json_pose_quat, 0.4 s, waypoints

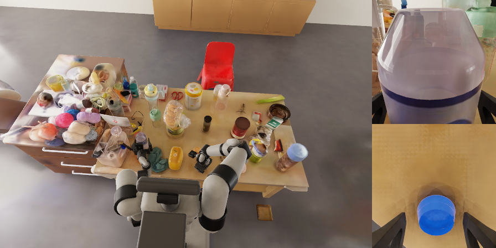R 325 -153 26, -1 1 -100, 81 -58 -1, 56. L 470 258 89, 99 17 0, 17 -99 0, 84. Camera -165 -45 1263, 56 1 -83, 5 -100 2
{"right": {"position": [0.325, -0.153, 0.026], "rotation": [0.006, -0.890, -0.456, 0.002], "gripper": 0.056}, "left": {"position": [0.470, 0.258, 0.089], "rotation": [0.059, -0.703, -0.060, -0.706], "gripper": 0.084}}

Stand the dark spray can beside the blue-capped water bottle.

{"right": {"position": [0.327, -0.154, 0.048], "rotation": [0.013, -0.894, -0.448, -0.020]}, "left": {"position": [0.445, 0.255, 0.089], "rotation": [0.058, -0.705, -0.060, -0.704], "gripper": 0.085}}
